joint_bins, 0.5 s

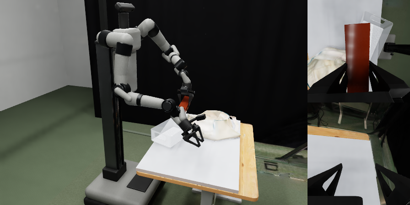R joints 6 14 0 -97 0 39 1, 592 -282 137, 74 -14 -65, 0 -98 21, 89. L joints -31 40 -59 -117 -5 56 -49, 426 26 207, 2 -33 -94, -100 -9 1, 45. Torso joints 675. Base. Camera 774 -1327 726, -36 87 -34, 92 38 0

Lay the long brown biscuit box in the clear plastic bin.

128 128 128 128 128 128 128 252 122 103 89 156 93 80 115 112 128 128 128 128
